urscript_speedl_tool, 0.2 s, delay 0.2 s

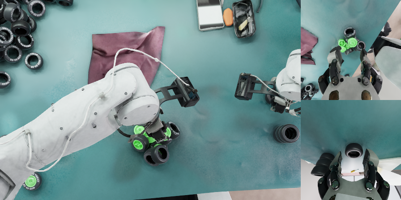R 361 940 155, 12 99 -3, 26 0 96, 66. L 20 847 63, 24 95 -18, 41 -27 -87, 54. Camera 960, 0 99 16, 100 0 0

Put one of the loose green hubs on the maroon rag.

speedl(in_tool([-0.012, 0.001, -0.155, -0.01, 0.35, -0.03]), a=5) # right
rq_move(116) # right
speedl(in_tool([0.010, 0.033, 0.126, 0.36, -0.01, 0.03]), a=5) # left
rq_move(142) # left
